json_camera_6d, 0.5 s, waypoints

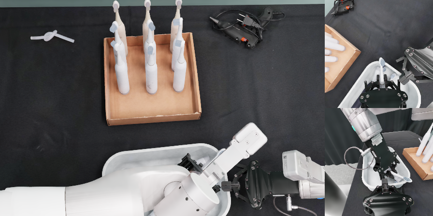R 125 151 911, -96 9 28, 3 -92 38, 0. L 79 127 940, 18 -7 98, 69 72 -8, 13. Camera 978, 0 -37 -93
{"right": {"position": [0.125, 0.151, 0.911], "rotation": [-0.292, -0.373, -0.880, 0.026, -0.923, 0.383], "gripper": 0.000}, "left": {"position": [0.079, 0.127, 0.940], "rotation": [0.701, -0.691, -0.179, 0.689, 0.720, -0.080], "gripper": 0.013}}

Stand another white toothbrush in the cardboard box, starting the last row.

{"right": {"position": [0.125, 0.152, 0.911], "rotation": [-0.292, -0.374, -0.880, 0.026, -0.923, 0.384], "gripper": 0.000}, "left": {"position": [0.079, 0.120, 0.920], "rotation": [0.701, -0.691, -0.178, 0.689, 0.720, -0.080], "gripper": 0.000}}
